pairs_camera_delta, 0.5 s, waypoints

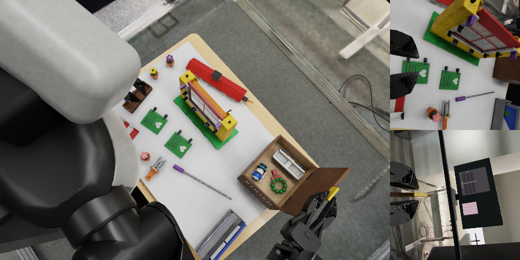R 361 181 796, 67 -67 31, 71 71 -1, 18. L -187 -116 1030, 55 50 67, -49 84 -22, 22. Camera 1142, 0 -25 -97

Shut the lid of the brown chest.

R: position x=+0 y=+1 z=+1 rotation rx=-0.4 ry=+0.0 rz=+0.0 grip=-10 | L: position x=+0 y=-1 z=+0 rotation rx=+0.0 ry=+0.1 rz=+0.0 grip=-1
